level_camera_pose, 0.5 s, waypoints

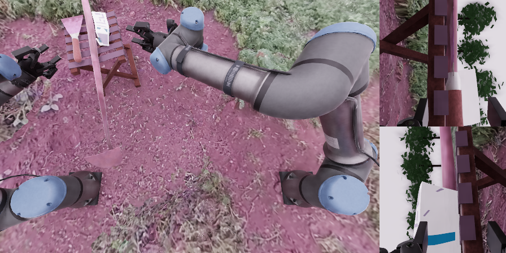R -242 521 545, -94 1 34, 1 100 0, 54. L -551 521 453, 67 0 74, 0 -100 1, 54. Camera 750, 0 96 27, 100 0 0
R439630386406501534501600500054 L362630363567500574500400501054

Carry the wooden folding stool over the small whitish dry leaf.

R441625386406501534501600500054 L361626362567500574500400500054
